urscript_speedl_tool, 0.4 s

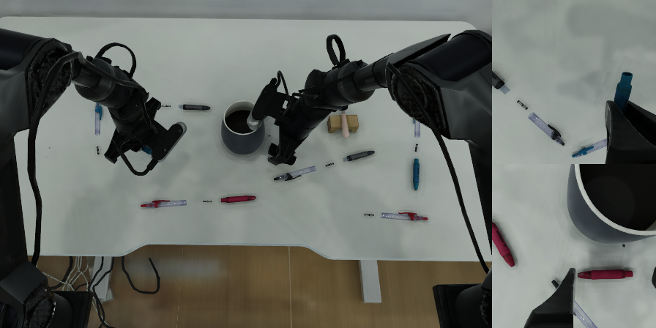R 73 786 415, -26 96 9, 36 1 93, 86. L -217 778 404, -12 99 10, -53 2 -84, 10. Camera 826, 0 91 42, 100 0 0

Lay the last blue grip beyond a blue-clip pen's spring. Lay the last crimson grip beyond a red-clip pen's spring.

speedl(in_tool([-0.020, -0.008, 0.041, 0.00, -0.01, -0.01]), a=5) # right
rq_move(31) # right
speedl(in_tool([0.000, 0.000, 0.000, 0.00, 0.00, 0.00]), a=5) # left
rq_move(254) # left
